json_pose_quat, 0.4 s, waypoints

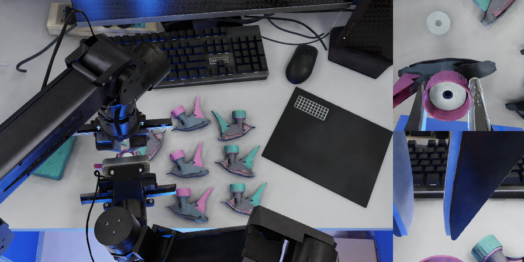R 303 55 103, 98 10 -19, 11 -99 1, 31. L 304 57 161, -1 1 -100, 9 -100 -1, 11. Camera -8 -12 870, 43 -8 -90, -3 -100 7
{"right": {"position": [0.303, 0.055, 0.103], "rotation": [0.028, -0.769, -0.045, -0.637], "gripper": 0.031}, "left": {"position": [0.304, 0.057, 0.161], "rotation": [0.006, -0.999, -0.047, 0.004], "gripper": 0.011}}

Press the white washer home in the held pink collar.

{"right": {"position": [0.297, 0.052, 0.098], "rotation": [0.022, -0.802, -0.070, -0.593], "gripper": 0.018}, "left": {"position": [0.312, 0.147, 0.158], "rotation": [0.006, -1.000, -0.015, 0.006], "gripper": 0.045}}
